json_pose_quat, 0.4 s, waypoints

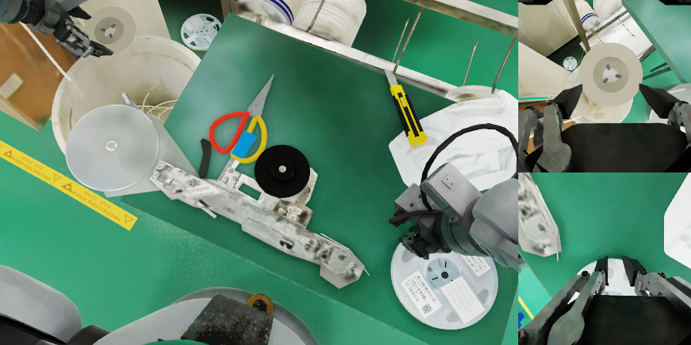R 334 -209 14, 7 12 -99, 88 -47 0, 26. L 486 452 68, 40 -30 -87, -60 -80 0, 93. Camera 125 -8 780, 28 11 -95, 35 -94 0
{"right": {"position": [0.334, -0.209, 0.014], "rotation": [0.035, -0.855, -0.513, -0.062], "gripper": 0.026}, "left": {"position": [0.486, 0.452, 0.068], "rotation": [0.082, 0.917, -0.305, 0.243], "gripper": 0.093}}

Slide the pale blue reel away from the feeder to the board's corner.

{"right": {"position": [0.327, -0.218, 0.013], "rotation": [0.035, -0.856, -0.513, -0.059], "gripper": 0.028}, "left": {"position": [0.488, 0.463, 0.066], "rotation": [0.079, 0.921, -0.294, 0.244], "gripper": 0.070}}
